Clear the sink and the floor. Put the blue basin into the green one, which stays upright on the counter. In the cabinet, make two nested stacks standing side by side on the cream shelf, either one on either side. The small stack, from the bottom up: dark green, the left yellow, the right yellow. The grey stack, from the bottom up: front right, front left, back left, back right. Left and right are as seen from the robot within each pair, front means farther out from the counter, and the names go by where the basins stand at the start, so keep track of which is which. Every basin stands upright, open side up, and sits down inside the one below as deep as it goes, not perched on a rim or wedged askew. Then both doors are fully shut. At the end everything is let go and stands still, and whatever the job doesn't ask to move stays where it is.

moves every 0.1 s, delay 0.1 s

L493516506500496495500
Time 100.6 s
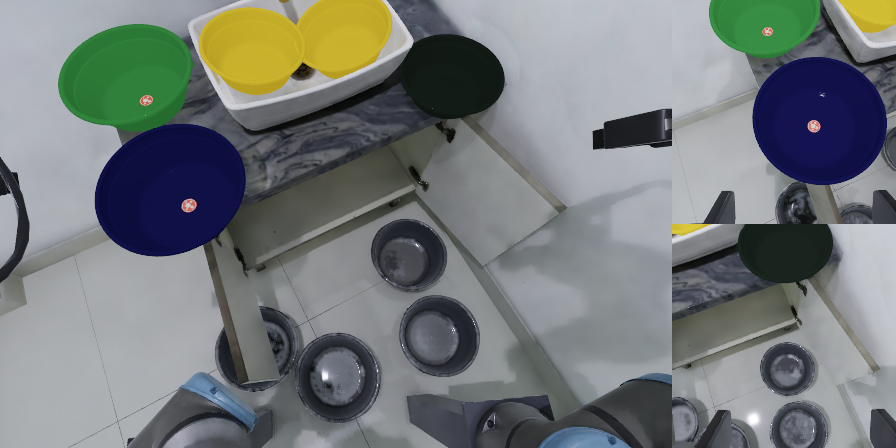C568 R585591315494589545599501511088 L406588296496588547600500509087

L478559519499487481500
L463612529497474463500
L462648526496463450500
L479600512497474466500
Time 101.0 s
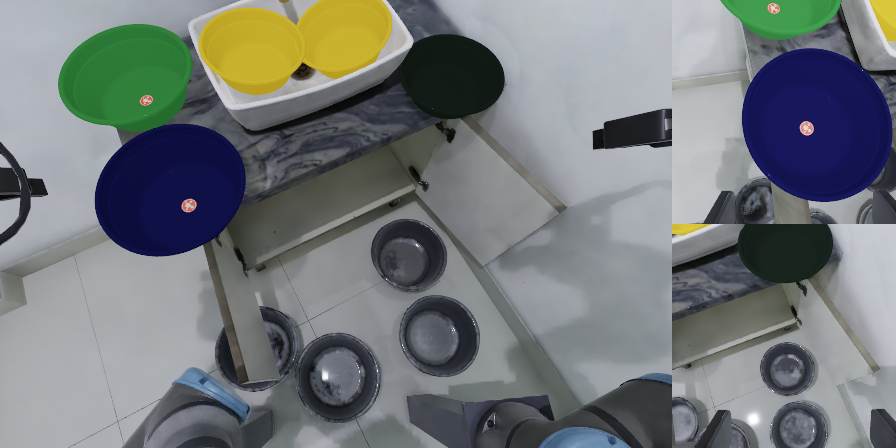C568 R585591315494589545599501511088 L399607302508588546595479523087

L492591502498473466500
L501582498498473467500
L503583496497473465500
L503534498499488485500
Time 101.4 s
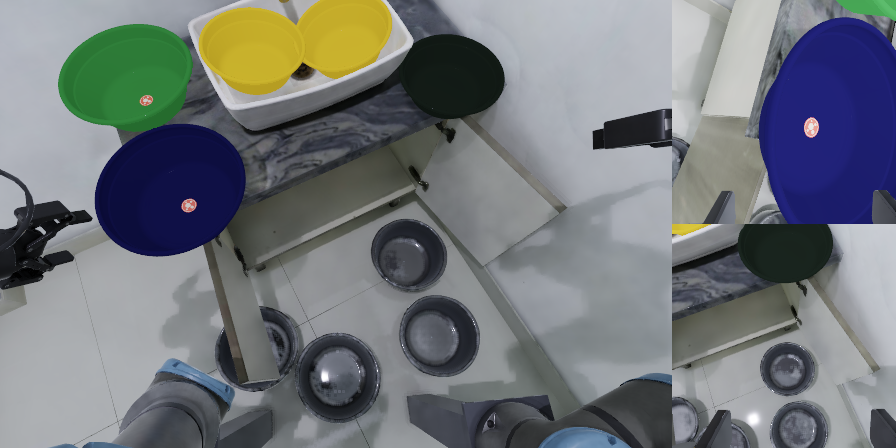C568 R585591315494589545599501511088 L394651305534578552552438559087

L500508499500497496500
hold
hold
hold
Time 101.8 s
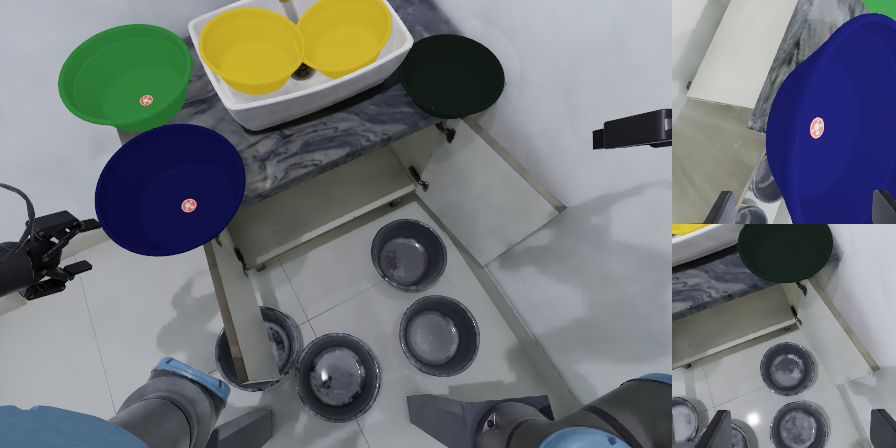C568 R585591315494589545599501511088 L395656304537575554542434562087

hold
L502504503500500500460
L503508505500500500460
L505511507500500500460
L505510507500500500468
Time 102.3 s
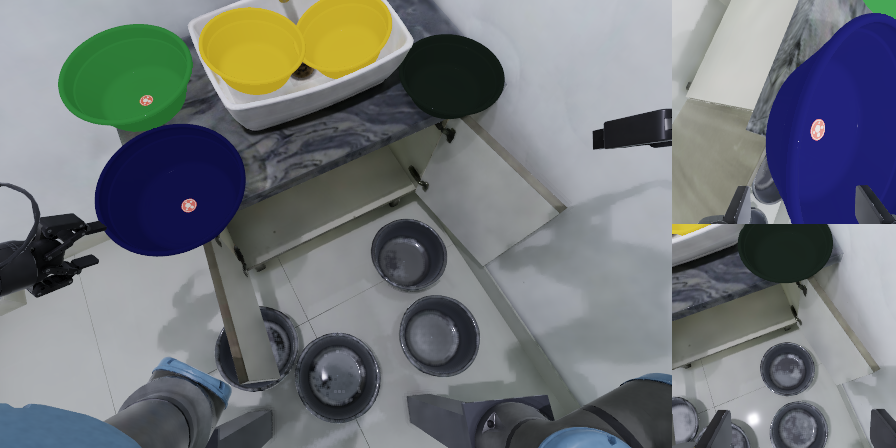C568 R585591315494589545599501511088 L395658305537575554542434562062

L506510507500500500482
L506511507500500500493
L506511507
L506511507
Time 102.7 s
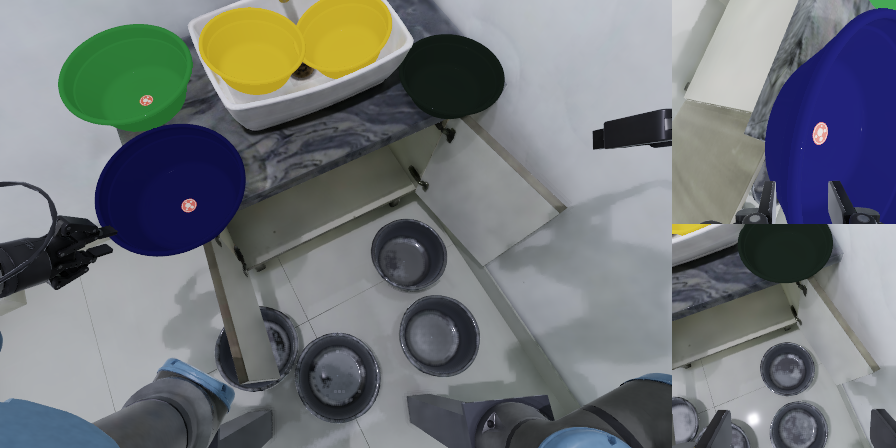C568 R585591315494589545599501511088 L397662308537575555542434562037

L506511506
L506511506
L504507504
L504506504
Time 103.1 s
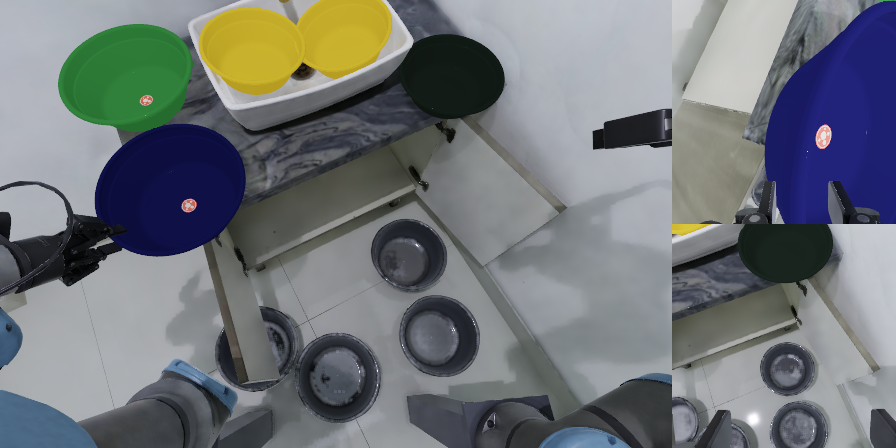C568 R585591315494589545599501511088 L398665310537575555542434562037

L504507504
L504507504
L503504502500500500462
L501501501500500500462
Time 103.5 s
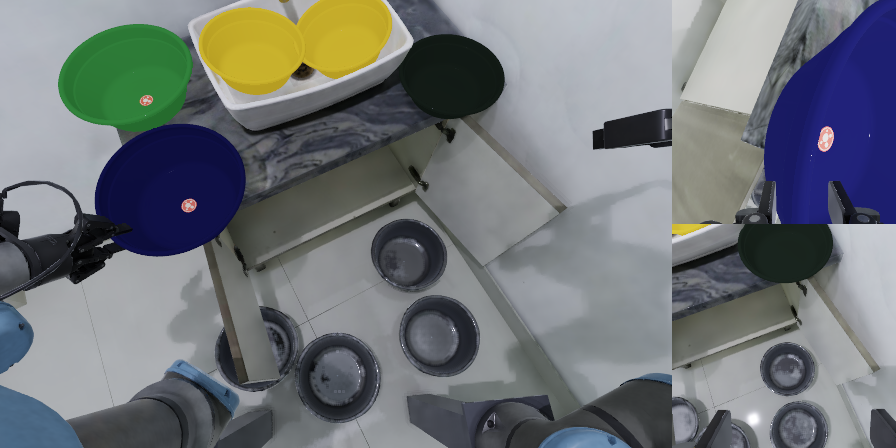C568 R585591315494589545599501511088 L399667311537575555542434562036

L501501501500501500464
L501500501500501500479
L501500500500500500485
L501500499499500500485
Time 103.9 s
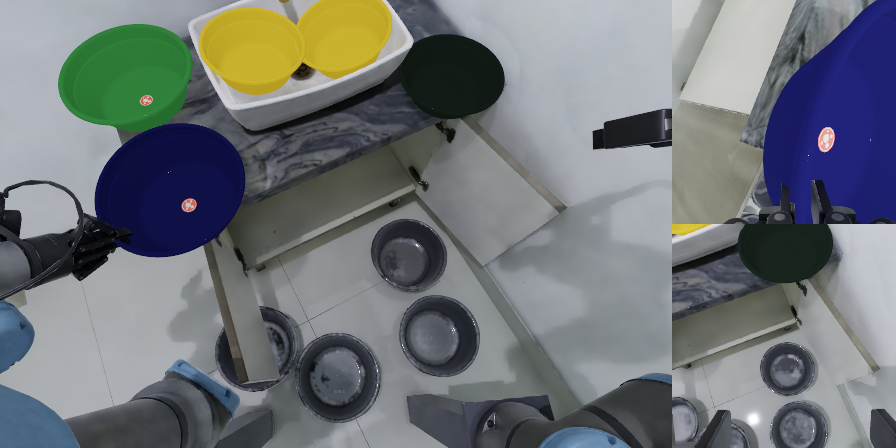C568 R585591315494589545599501511088 L400668312537575554543434562014

L500500500500500500485
hold
hold
hold
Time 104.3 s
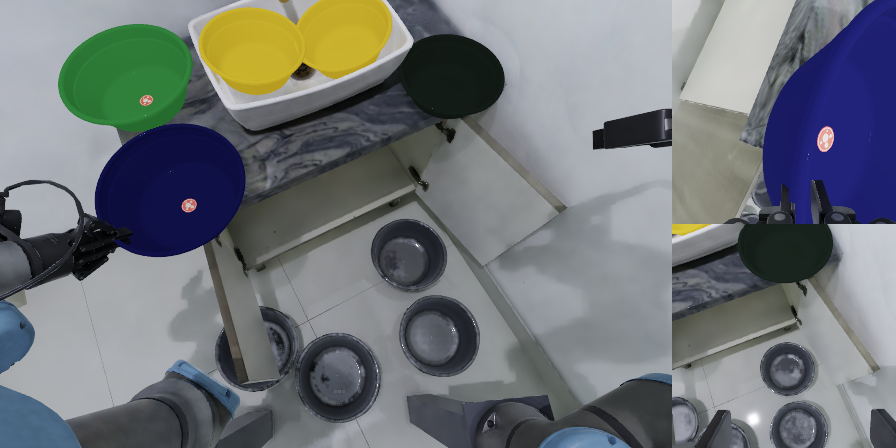C568 R585591315494589545599501511088 L400668312537575554543434562014

hold
L500495499
L500489500
L500484500
L499483501
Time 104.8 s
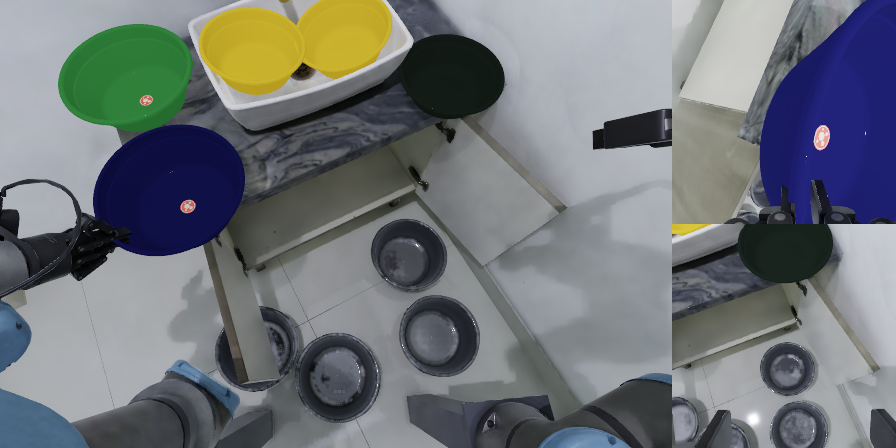C568 R585591315494589545599501511088 L400666311537575554542434562014

L499484501
L499484501
L499489501
L500494501
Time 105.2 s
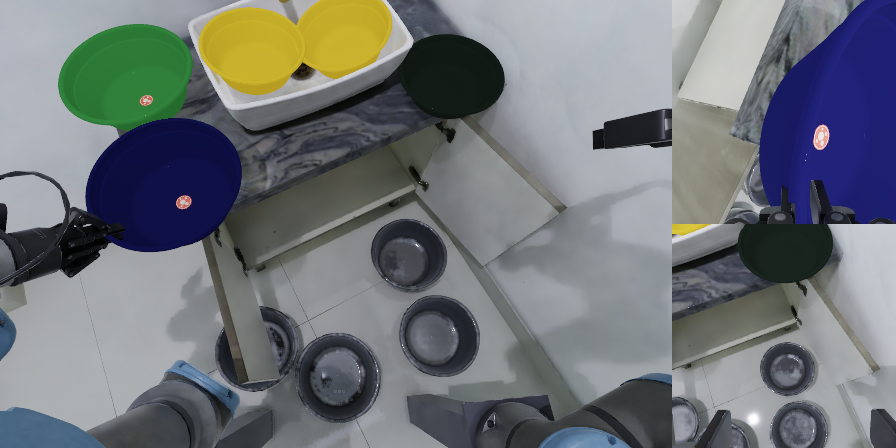C568 R585591315494589545599501511088 L400660312537575554542434562014

hold
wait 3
L495475514503498500490
L492430537509494499490
L493411545512493498490
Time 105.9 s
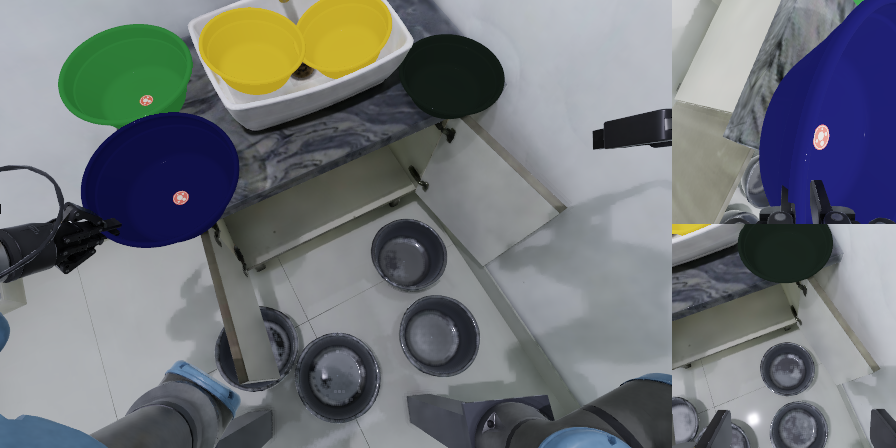C568 R585591315494589545599501511088 L399658313537575555542434562014

L499442528508496499490
L501483508
hold
hold
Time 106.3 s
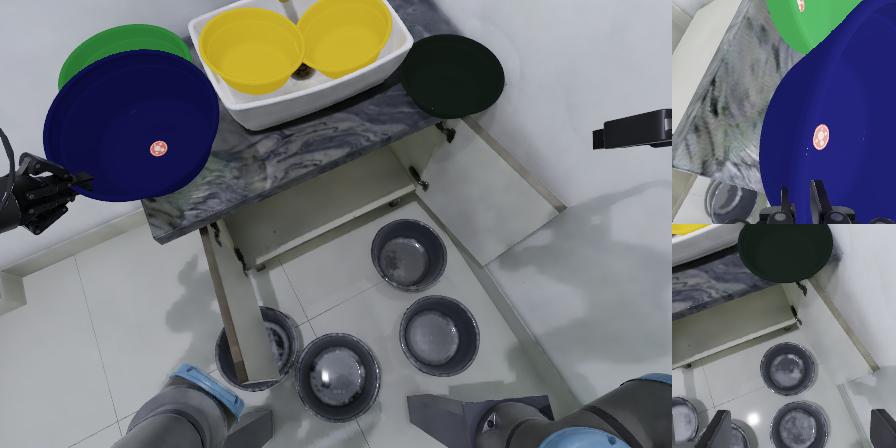C568 R585591315494589545599501511088 L398635324534568565538427557014

hold
L496499504
L485495518498498500490
L469491539496496500490
L458490561494493500490
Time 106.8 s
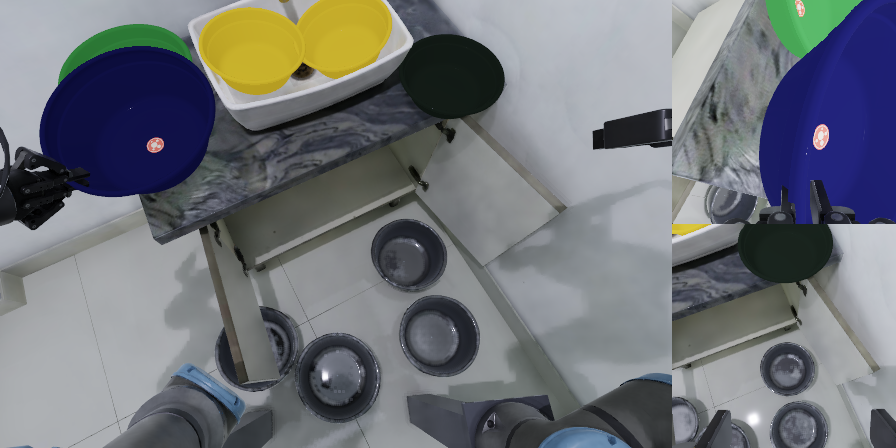C568 R585591315494589545599501511088 L394634328533569564537428559014

L454494577494492500490
L456500588495490500490
L462506592497490500490
L472510587498490500490
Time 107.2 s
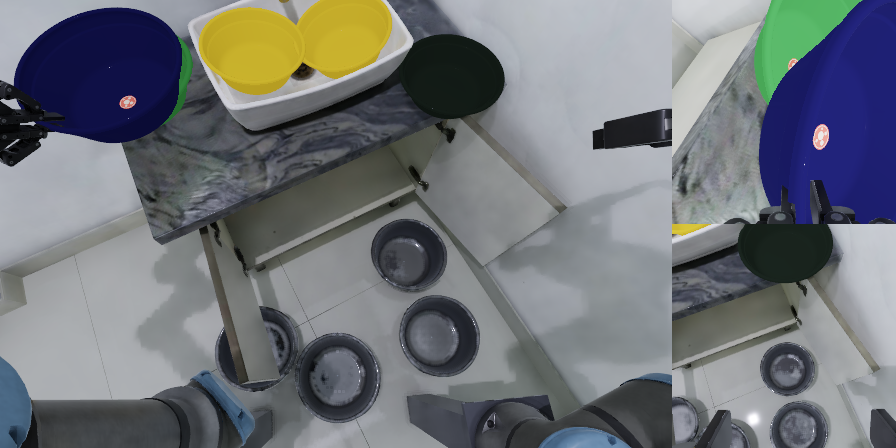C568 R585591315494589545599501511088 L378633356526573563530432567014

L482512572499492500490
L490509548500495500490
L496505521
L499501505
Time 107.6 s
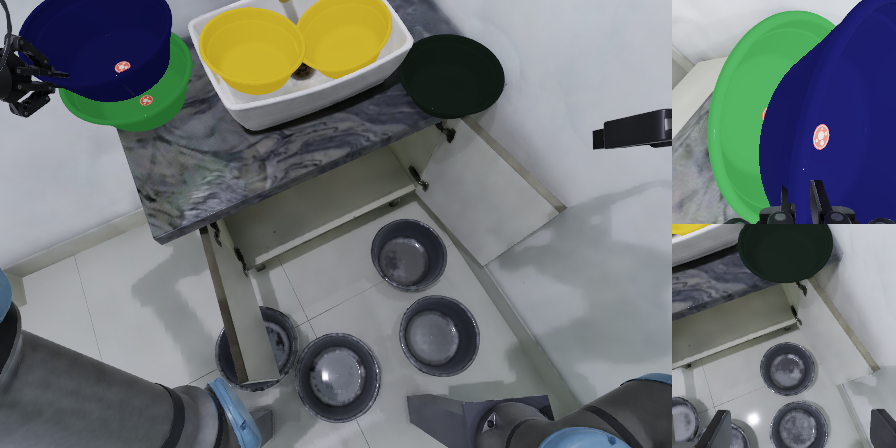C568 R585591315494589545599501511088 L372636379521574564524433570014

hold
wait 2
L499505501
L499511501
L499515502
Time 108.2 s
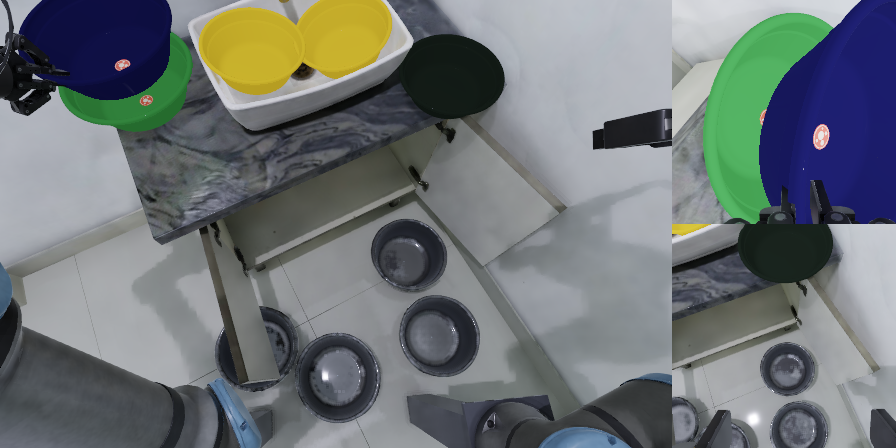C568 R585591315494589545599501511088 L371637381520574564524433570014

L499515501
L499515502
L499515501
L499515502
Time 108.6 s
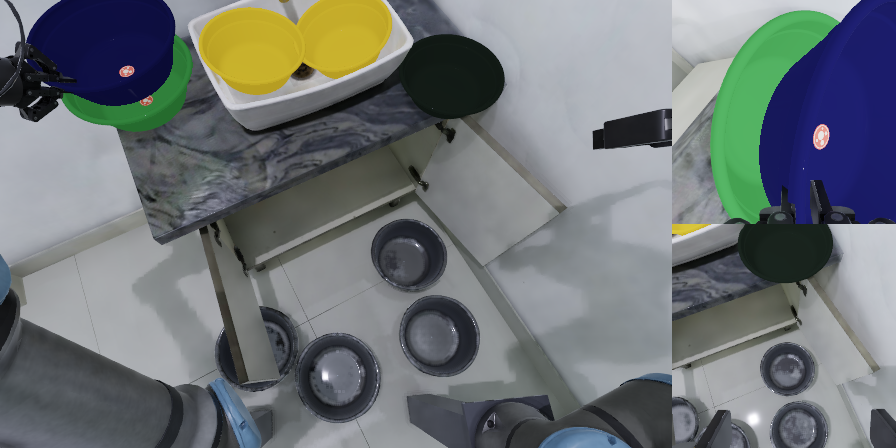C568 R585591315494589545599501511088 L371642381520574564524433570014

L499515501
L499516502
L499516501
L499515502
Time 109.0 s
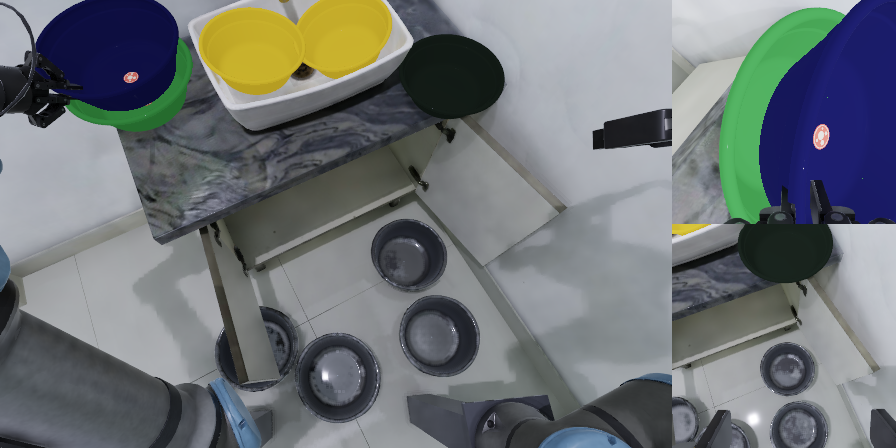C568 R585591315494589545599501511088 L370648382520574564524433570014

L499515501
L499515502
L499515501
L499515502500501500490
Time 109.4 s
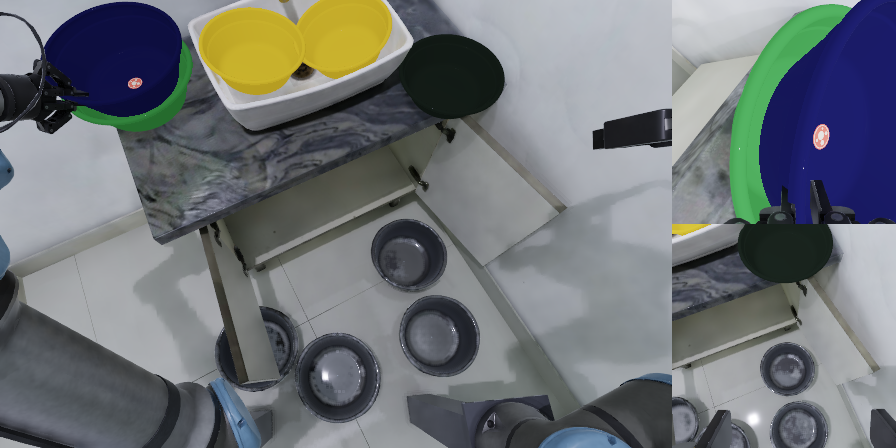C568 R585591315494589545599501511088 L370653382520574564524433570014

L499515501
L499513501
L499509501
L499505500501500500517
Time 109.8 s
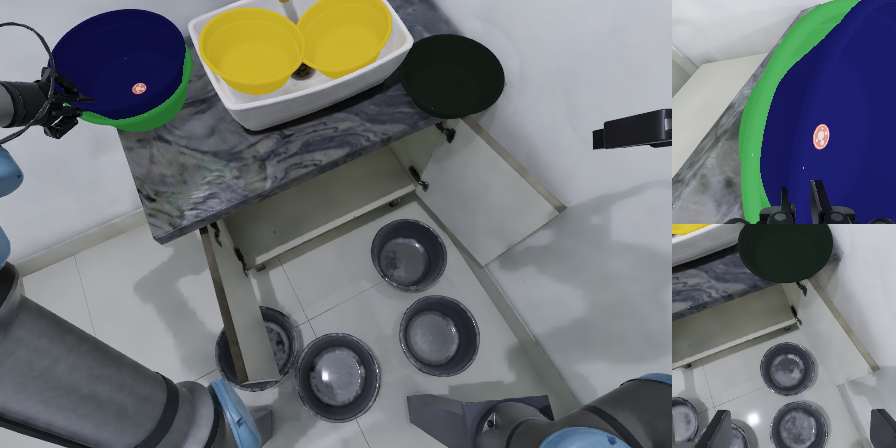C568 R585591315494589545599501511088 L370658383521574564525433570014

L499501499501500500517
L499498497500500500517
L498496496500500500509
L498495495500500500508
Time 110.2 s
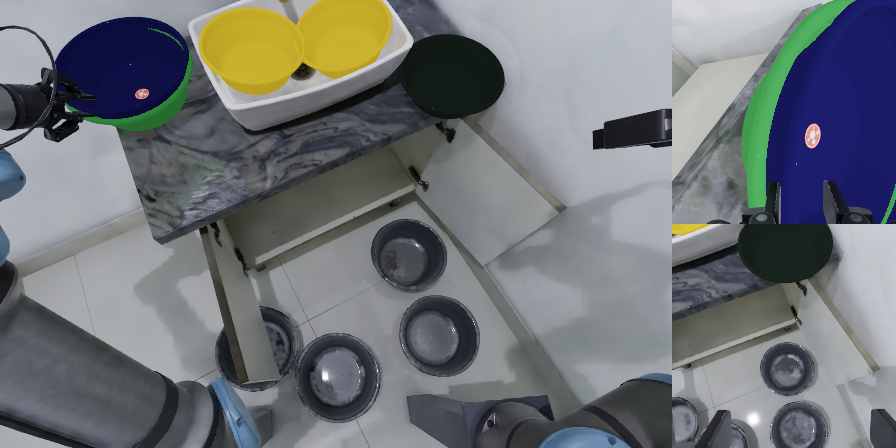C568 R585591315494589545599501511088 L370658383521574564525432569031

L497495495500500500508
L498494496500500500507
L498494496
L497492493500500500509
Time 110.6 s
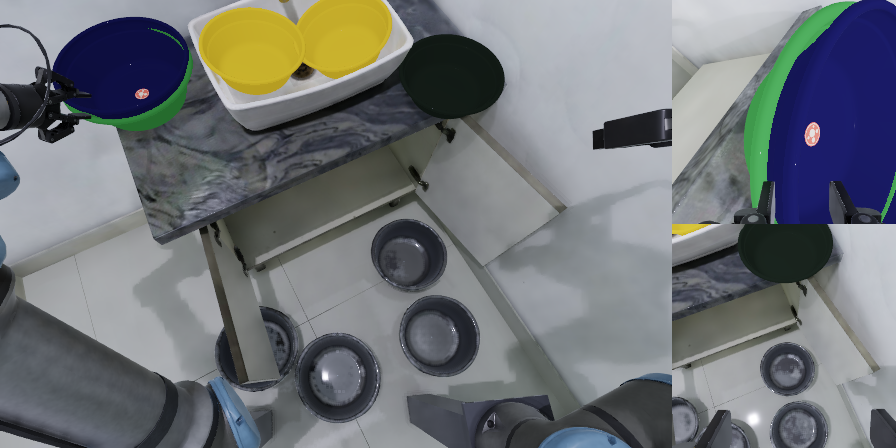C568 R585591315494589545599501511088 L369656381521574564525432569039

L496490491500500500509
L496488490500499500508
L497488490
L497489489
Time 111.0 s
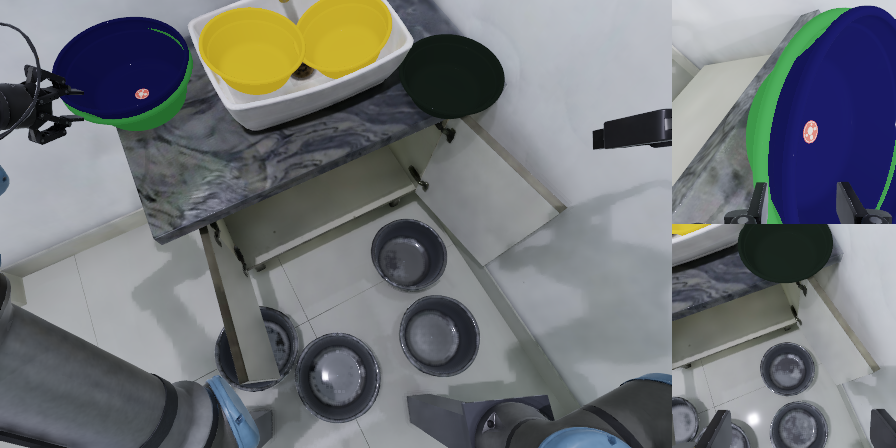C568 R585591315494589545599501511088 L368653378521574564525432569047

L496489489
L496488490
L496488490
L497492493
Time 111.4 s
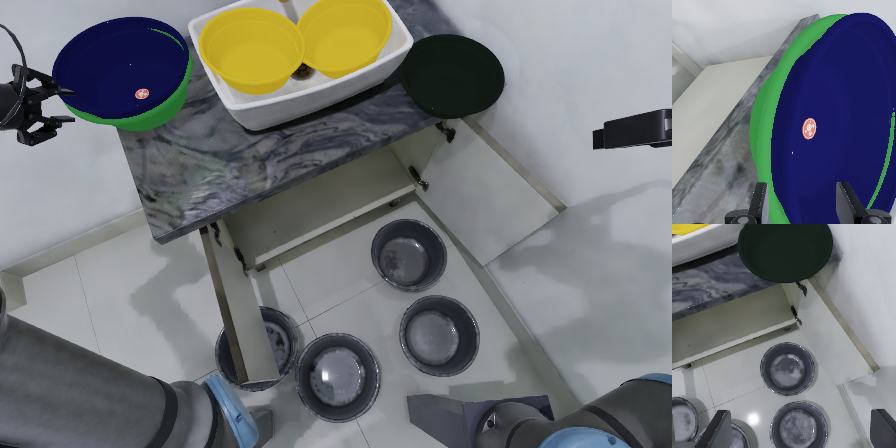C568 R585591315494589545599501511088 L367649375520574564525432569047

L498497497
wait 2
R499501503500501501500
R496503511500503502500
R491508523500507505500
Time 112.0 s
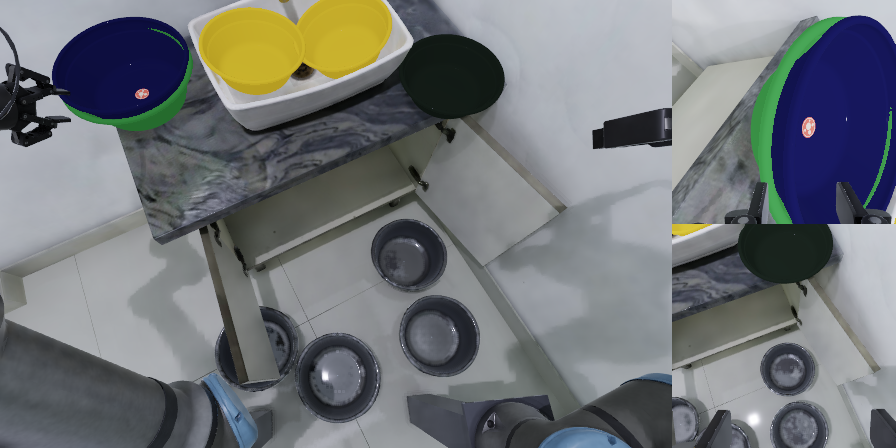C568 R585591315494589546599501511088 L367647373520574564525432569047

R488513536500510508500
R486519546500514511500
R485525555500516513500
R485532561499518515500
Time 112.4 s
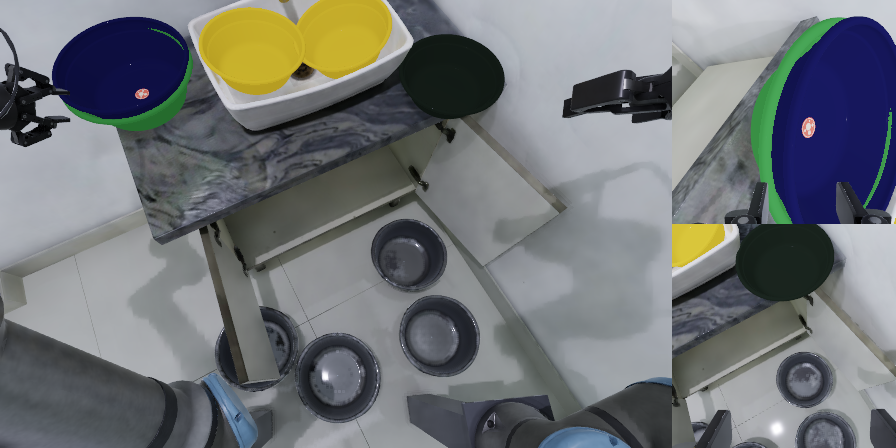C568 R580595329490588547599512497088 L367647373520574565525432569047

R488539566499520516500
R492546568499521517500
R496551567499522518500
R500557564499522519500
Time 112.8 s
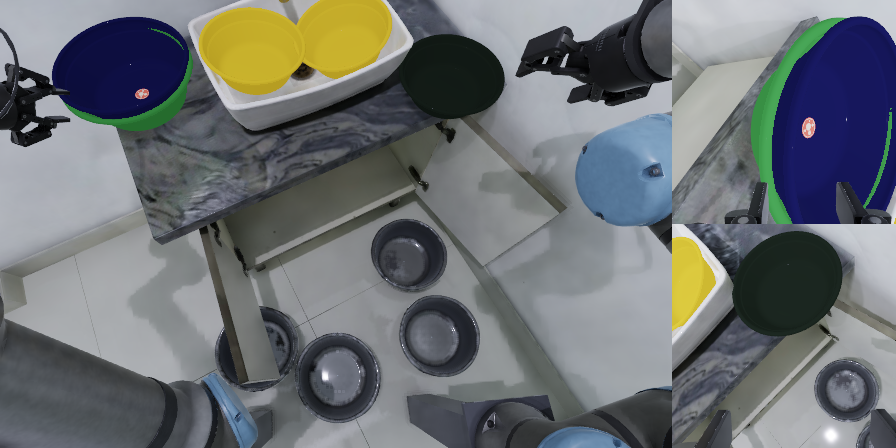C568 R576610353485585550591532472088 L366647373520574565525432569047

R504561559499522519500
R508565553499521519500
R512565546498520518500
R514564539498519518500
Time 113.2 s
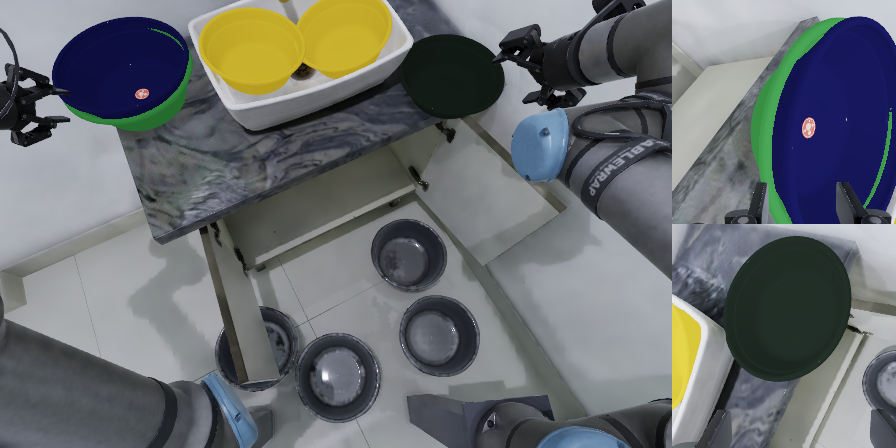C568 R578632375478581554569552450088 L366647373520574565525432569047

R515561531498517516500
R515557523499515515500
R515550516498513513500
R513541511499511511500
